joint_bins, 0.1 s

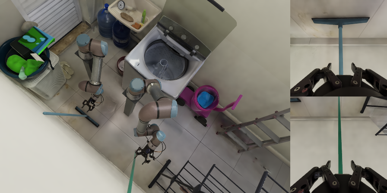R joints -44 -48 124 -212 -125 31, -434 -719 905, -82 -2 -57, 1 -100 2, 74. L joints 298 49 56 -257 -115 13, -377 72 332, -91 0 -41, 0 -100 1, 74. Camera -504 -521 2448, 33 7 -94, 63 -76 16

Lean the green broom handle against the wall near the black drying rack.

done
